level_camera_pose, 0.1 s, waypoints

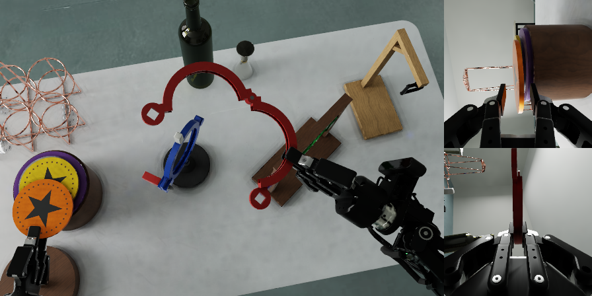R 112 672 194, -83 -30 47, 26 -95 -15, 13. L -361 877 94, 4 11 99, -1 99 -11, 36. Camera 1011, 0 96 30, 100 0 0
R528668299417470547526405485013 L410719273504511599499599489036

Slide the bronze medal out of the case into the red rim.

R528668299417470547526405485000 L410719275503510599499599490036
